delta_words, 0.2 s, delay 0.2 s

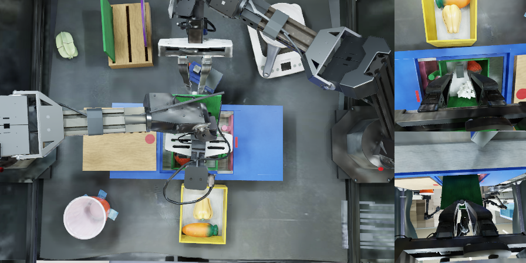R 0 668 127, -1 57 -82, 100 -2 -3, 13. L 9 783 -12, 0 93 -37, -100 1 4, 33. Camera 848, 1 100 6, 100 -1 0

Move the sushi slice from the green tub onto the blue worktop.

R right 0 close 13 L down 16 near 1 tipaway 0 close 1
